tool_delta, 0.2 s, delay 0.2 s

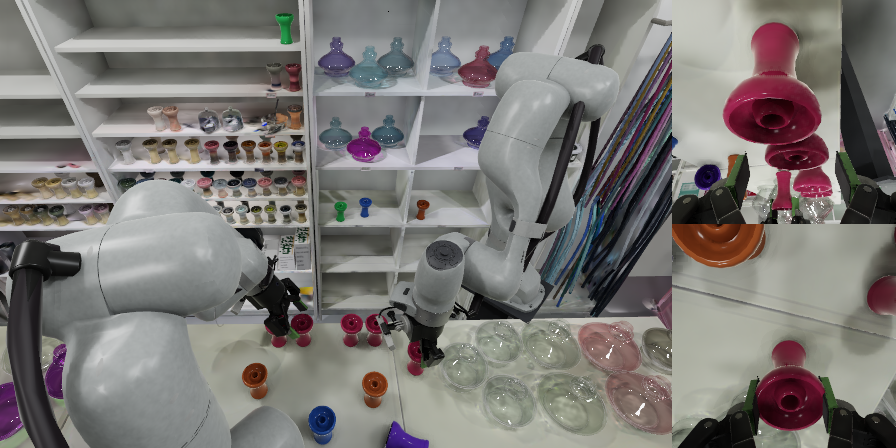R 205 845 505, 0 100 -1, -29 1 96, 54. L -96 836 587, 52 85 -9, 19 -1 98, 80. Camera 1136, 0 65 76, 100 0 0

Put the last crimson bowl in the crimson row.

R551518466499503499460 L543480447504495506499
